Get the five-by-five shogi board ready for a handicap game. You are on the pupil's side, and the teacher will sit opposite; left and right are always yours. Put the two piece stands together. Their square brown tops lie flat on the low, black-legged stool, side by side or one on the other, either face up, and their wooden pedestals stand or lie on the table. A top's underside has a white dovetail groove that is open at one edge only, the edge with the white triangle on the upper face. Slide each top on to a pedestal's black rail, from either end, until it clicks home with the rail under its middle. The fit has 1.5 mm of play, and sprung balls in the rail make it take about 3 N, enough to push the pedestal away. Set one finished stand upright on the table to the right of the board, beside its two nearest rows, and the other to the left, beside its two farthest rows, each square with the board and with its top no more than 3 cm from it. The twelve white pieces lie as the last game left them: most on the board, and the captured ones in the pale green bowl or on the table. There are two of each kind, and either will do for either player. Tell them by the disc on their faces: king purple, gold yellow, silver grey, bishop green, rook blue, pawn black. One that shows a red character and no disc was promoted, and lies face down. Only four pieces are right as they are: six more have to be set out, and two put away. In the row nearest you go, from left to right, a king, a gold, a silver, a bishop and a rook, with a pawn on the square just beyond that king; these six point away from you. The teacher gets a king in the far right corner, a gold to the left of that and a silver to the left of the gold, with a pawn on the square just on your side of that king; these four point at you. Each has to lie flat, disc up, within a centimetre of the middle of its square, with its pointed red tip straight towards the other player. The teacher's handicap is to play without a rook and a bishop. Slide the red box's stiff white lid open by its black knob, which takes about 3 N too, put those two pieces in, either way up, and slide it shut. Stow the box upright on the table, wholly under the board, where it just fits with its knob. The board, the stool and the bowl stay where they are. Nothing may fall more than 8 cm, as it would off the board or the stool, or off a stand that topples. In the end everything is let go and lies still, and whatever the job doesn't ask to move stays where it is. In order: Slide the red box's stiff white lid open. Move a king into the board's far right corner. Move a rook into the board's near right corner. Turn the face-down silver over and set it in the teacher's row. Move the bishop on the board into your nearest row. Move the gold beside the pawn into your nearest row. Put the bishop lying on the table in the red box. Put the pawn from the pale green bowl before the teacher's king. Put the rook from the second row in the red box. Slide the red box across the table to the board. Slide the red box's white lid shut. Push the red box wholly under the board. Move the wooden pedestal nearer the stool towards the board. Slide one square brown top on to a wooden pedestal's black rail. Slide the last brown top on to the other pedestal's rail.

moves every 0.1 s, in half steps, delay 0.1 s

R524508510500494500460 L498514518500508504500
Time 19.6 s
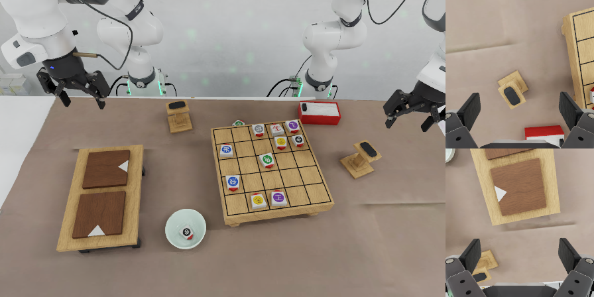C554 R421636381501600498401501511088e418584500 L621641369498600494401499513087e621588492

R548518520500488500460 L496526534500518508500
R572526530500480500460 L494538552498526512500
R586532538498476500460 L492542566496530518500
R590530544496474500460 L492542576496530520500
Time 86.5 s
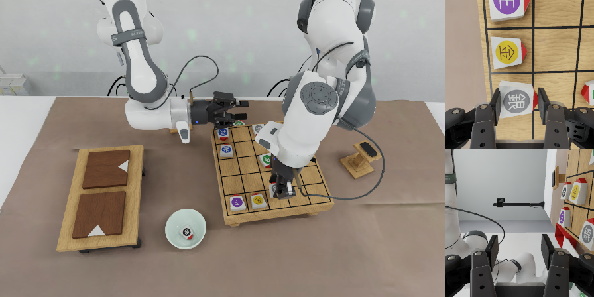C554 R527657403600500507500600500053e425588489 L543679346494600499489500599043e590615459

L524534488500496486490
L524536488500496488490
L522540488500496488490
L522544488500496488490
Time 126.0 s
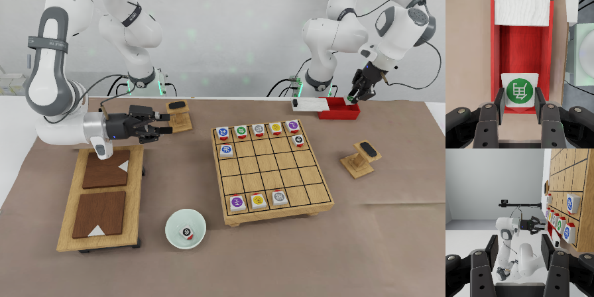C554 R471655387600500507500600500053e411591482 L636700457481598500500500600036e657628577

L506500500498504504490e522524500
L504496498498504504490
L502492496498504506490
L502492496498504506490
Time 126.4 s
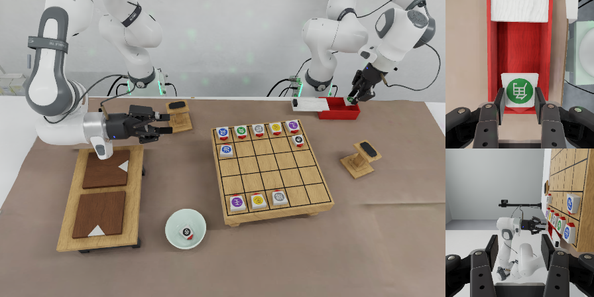C554 R471655387600500507500600500053e411591482 L637701457482598500500500600036e658628577

L502492496498504506490
L502490496498504504490
L502490496
L504490500
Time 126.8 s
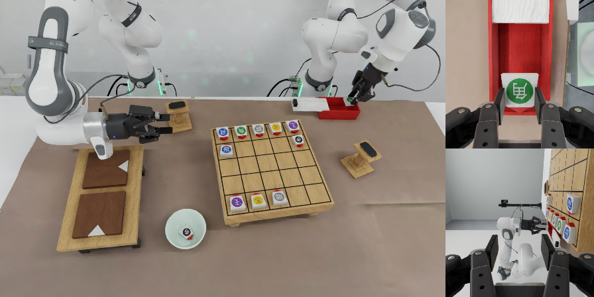C554 R471655387600500507500600500053e411591482 L636701457480598499501501600036e659630577

L506492500
L506496500
hold
hold
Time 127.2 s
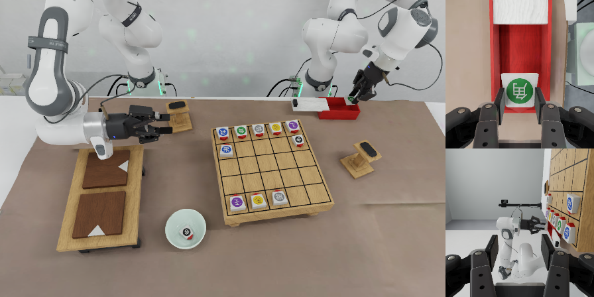C554 R471655387600500507500600500053e411591482 L636700456479598499502501600036e660631577

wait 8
L500518502
L500532502
L500530500
L496534498
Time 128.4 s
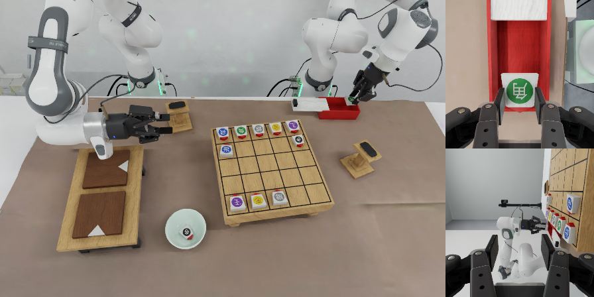C554 R471655387600500507500600500053e411591482 L637702457480598501502500600036e661631576

L494534494e500504502
L492534494e500506504
L490528494
L488524492494498504490
